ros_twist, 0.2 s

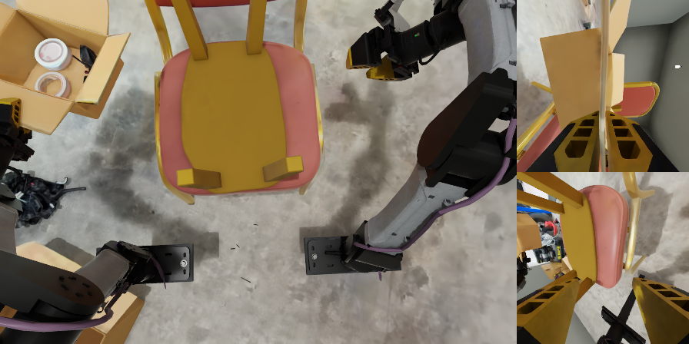R 374 -244 599, 2 62 -79, 3 -79 -62, 70. L 301 402 644, 96 -17 -20, 20 -5 98, 5. Camera 62 -8 1170, 19 -3 -98, -5 -100 2

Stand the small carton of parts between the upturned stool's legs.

right_twist: {linear: {x: 0.001, y: 0.003, z: 0.000}, angular: {x: 0.00, y: 0.00, z: 0.00}}
right_gripper: {position: 0.070}
left_twist: {linear: {x: 0.000, y: 0.000, z: 0.000}, angular: {x: 0.00, y: 0.00, z: 0.00}}
left_gripper: {position: 0.000}
